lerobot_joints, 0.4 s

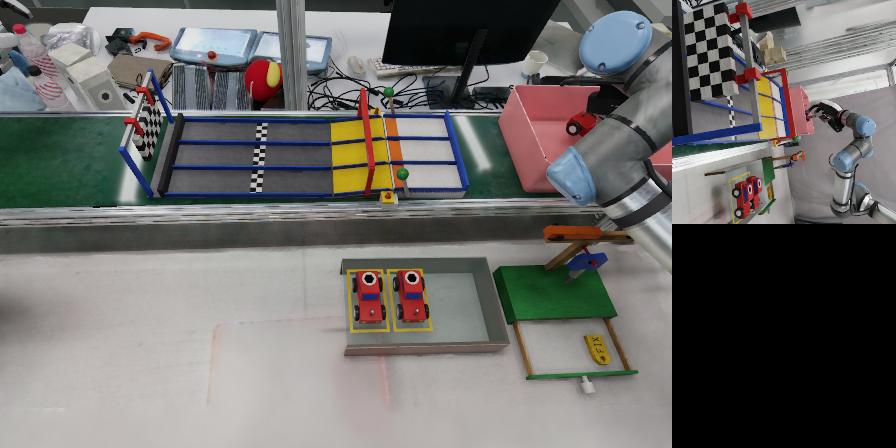R joints 71 -61 97 -107 70 -243, 722 -673 301, 1 -1 -100, 50 -87 1, 38, tips -20 112 195, -18 165 197, -17 126 121, -38 126 106, -58 118 91. L joints -73 -110 -99 8 89 16, 772 412 476, 5 -99 15, 100 5 0, 55, tips 6 101 198, 2 170 198, 8 123 121, 30 123 107, 51 116 93. Camera 183 -26 823, 52 -8 -85, -7 -100 5
{"right_j1.pos": 70.9, "right_j2.pos": -60.9, "right_j3.pos": 96.7, "right_j4.pos": -106.6, "right_j5.pos": 70.0, "right_j6.pos": -243.4, "right_grip.pos": 39, "right_thumb_x.pos": -20.0, "right_thumb_y.pos": 112.3, "right_thumb_z.pos": 195.3, "right_index_x.pos": -18.2, "right_index_y.pos": 164.8, "right_index_z.pos": 196.5, "right_middle_x.pos": -16.7, "right_middle_y.pos": 126.0, "right_middle_z.pos": 121.3, "right_ring_x.pos": -38.1, "right_ring_y.pos": 125.6, "right_ring_z.pos": 106.4, "right_little_x.pos": -58.3, "right_little_y.pos": 118.4, "right_little_z.pos": 90.7, "left_j1.pos": -73.2, "left_j2.pos": -109.7, "left_j3.pos": -99.3, "left_j4.pos": 8.3, "left_j5.pos": 89.2, "left_j6.pos": 16.0, "left_grip.pos": 57, "left_thumb_x.pos": 6.0, "left_thumb_y.pos": 100.9, "left_thumb_z.pos": 197.7, "left_index_x.pos": 2.3, "left_index_y.pos": 169.6, "left_index_z.pos": 198.4, "left_middle_x.pos": 7.5, "left_middle_y.pos": 123.5, "left_middle_z.pos": 120.7, "left_ring_x.pos": 29.9, "left_ring_y.pos": 123.1, "left_ring_z.pos": 107.2, "left_little_x.pos": 51.0, "left_little_y.pos": 116.0, "left_little_z.pos": 92.8}

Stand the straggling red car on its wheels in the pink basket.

{"right_j1.pos": 69.3, "right_j2.pos": -62.0, "right_j3.pos": 94.5, "right_j4.pos": -104.3, "right_j5.pos": 70.1, "right_j6.pos": -241.7, "right_grip.pos": 0, "right_thumb_x.pos": -20.0, "right_thumb_y.pos": 112.2, "right_thumb_z.pos": 195.3, "right_index_x.pos": -18.3, "right_index_y.pos": 164.2, "right_index_z.pos": 196.4, "right_middle_x.pos": -16.6, "right_middle_y.pos": 126.1, "right_middle_z.pos": 121.2, "right_ring_x.pos": -38.1, "right_ring_y.pos": 125.6, "right_ring_z.pos": 106.3, "right_little_x.pos": -58.3, "right_little_y.pos": 118.4, "right_little_z.pos": 90.7, "left_j1.pos": -73.2, "left_j2.pos": -109.7, "left_j3.pos": -99.3, "left_j4.pos": 8.3, "left_j5.pos": 89.2, "left_j6.pos": 16.0, "left_grip.pos": 61, "left_thumb_x.pos": 6.0, "left_thumb_y.pos": 101.0, "left_thumb_z.pos": 197.7, "left_index_x.pos": 2.4, "left_index_y.pos": 169.0, "left_index_z.pos": 198.3, "left_middle_x.pos": 7.5, "left_middle_y.pos": 123.5, "left_middle_z.pos": 120.7, "left_ring_x.pos": 29.8, "left_ring_y.pos": 123.1, "left_ring_z.pos": 107.1, "left_little_x.pos": 51.0, "left_little_y.pos": 116.0, "left_little_z.pos": 92.8}
